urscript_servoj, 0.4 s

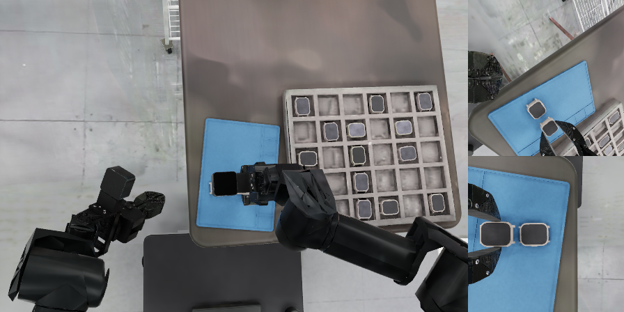R joints -30 -11 73 -82 31 61 57, 321 24 -120, 0 14 -99, 100 5 1, 39. L joints 19 31 -3 -107 14 49 -38, 294 228 -84, 28 -52 -81, -56 -77 30, 0. Camera 281 190 843, 12 -15 -98, -2 -99 14
servoj([-0.5209, -0.1838, 1.2750, -1.4391, 0.5374, 1.0618, 0.9936]) # right
rq_move(156) # right
servoj([0.3346, 0.5491, -0.0509, -1.8709, 0.2364, 0.8609, -0.6701]) # left
rq_move(255) # left

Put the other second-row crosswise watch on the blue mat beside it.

servoj([-0.5051, -0.1564, 1.2600, -1.3493, 0.5191, 1.0000, 0.9455]) # right
rq_move(166) # right
servoj([0.3331, 0.4918, -0.0989, -1.9569, 0.2259, 0.9443, -0.5970]) # left
